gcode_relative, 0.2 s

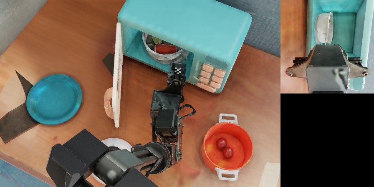R 423 9 58, 92 34 -20, 19 7 98, 24. Camera 82 -108 768, 36 20 -91, 49 -87 0

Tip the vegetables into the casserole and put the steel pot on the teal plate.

G91 G1 X6.1 Y1.5 Z-0.9 A0.4 B0.3 C-0.3 S23.6
